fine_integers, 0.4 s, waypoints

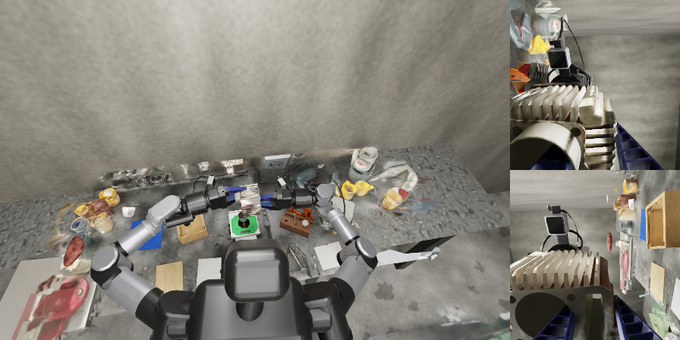R 428 -40 265, 5 100 0, -1 0 -100, 39. L 431 7 346, 29 -96 0, 0 0 100, 39. Camera -106 -21 1155, 62 -2 -78, -5 -100 -1
42832,-4011,26523,-15681,453,-343,3881,43128,660,34583,15617,2312,2328,3919

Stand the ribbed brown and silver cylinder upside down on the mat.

42820,-3983,26343,-15732,499,-413,5832,43055,660,34662,15618,2317,2333,0
